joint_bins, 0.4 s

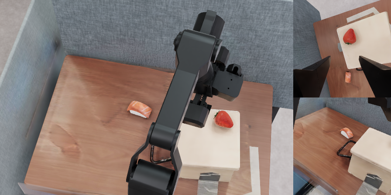R joints -10 108 113 -82 11 91, 381 -99 195, 17 -22 -96, -96 19 -21, 58. Camera -189 -60 1107, 51 9 -86, 17 -98 0

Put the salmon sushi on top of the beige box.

161 160 122 146 109 161 173
